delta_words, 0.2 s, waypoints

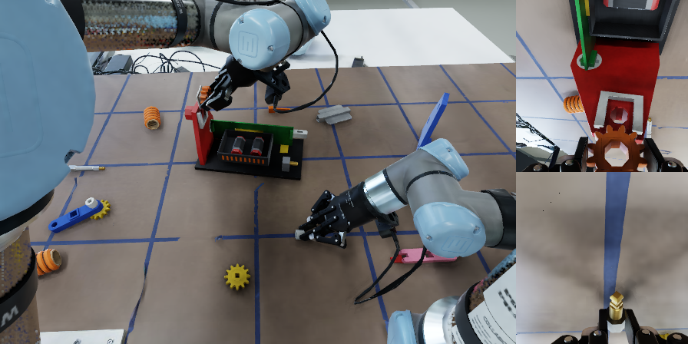R 93 587 325, -69 72 -2, 2 0 -100, 20. L -125 412 585, -68 70 21, -16 14 -98, 52. Camera 612, -2 76 65, 100 2 0

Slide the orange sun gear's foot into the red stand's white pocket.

R down 3 tipaway 0 close 19 L left 1 down 1 away 1 tipleft 1 close 40
